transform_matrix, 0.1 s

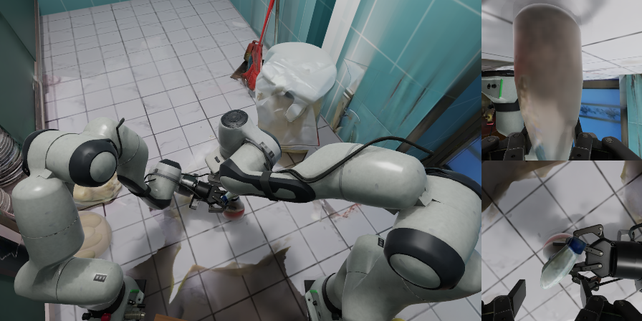R 333 -33 261, 0 0 -100, 23 97 0, 67. L 331 -32 115, -25 -95 -21, 97 -26 0, 46. Camera -122 -31 1108, 55 -2 -83, 0 -100 2
right matrix: -0.973 0.230 0.001 0.333 0.230 0.973 -0.002 -0.033 -0.002 -0.002 -1.000 0.261; gripper: 0.067
left matrix: 0.056 0.967 -0.249 0.331 0.198 -0.255 -0.946 -0.032 -0.979 0.004 -0.206 0.115; gripper: 0.046

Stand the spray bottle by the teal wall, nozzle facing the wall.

right matrix: -0.921 0.388 0.001 0.332 0.388 0.921 -0.003 -0.032 -0.002 -0.002 -1.000 0.256; gripper: 0.066
left matrix: 0.056 0.967 -0.249 0.331 0.198 -0.255 -0.946 -0.032 -0.979 0.003 -0.206 0.115; gripper: 0.006
